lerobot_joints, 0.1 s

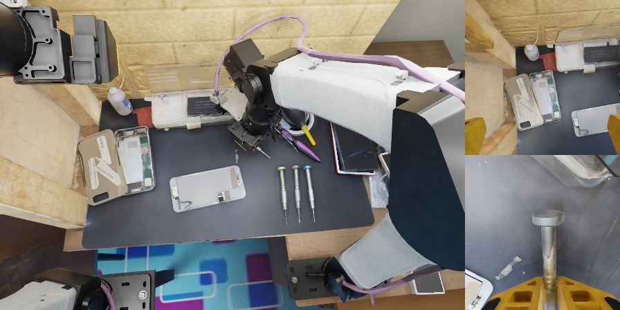R joints 25 104 65 -46 -3 -18, 298 -83 34, 6 8 -99, 68 -73 -2, 10. L joints -17 78 98 -82 -8 -13, 279 171 319, 49 0 -87, -2 -100 -1, 94. Camera 52 -4 570, 36 -7 -93, -8 -100 4
{"right_j1.pos": 25.0, "right_j2.pos": 104.4, "right_j3.pos": 65.0, "right_j4.pos": -45.7, "right_j5.pos": -2.7, "right_j6.pos": -17.9, "right_grip.pos": 10, "left_j1.pos": -16.8, "left_j2.pos": 77.8, "left_j3.pos": 98.4, "left_j4.pos": -82.2, "left_j5.pos": -8.3, "left_j6.pos": -13.2, "left_grip.pos": 100}

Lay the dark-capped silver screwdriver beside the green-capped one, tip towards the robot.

{"right_j1.pos": 24.7, "right_j2.pos": 101.7, "right_j3.pos": 66.0, "right_j4.pos": -47.0, "right_j5.pos": -2.7, "right_j6.pos": -18.1, "right_grip.pos": 7, "left_j1.pos": -16.8, "left_j2.pos": 77.8, "left_j3.pos": 98.4, "left_j4.pos": -82.2, "left_j5.pos": -8.3, "left_j6.pos": -13.2, "left_grip.pos": 100}
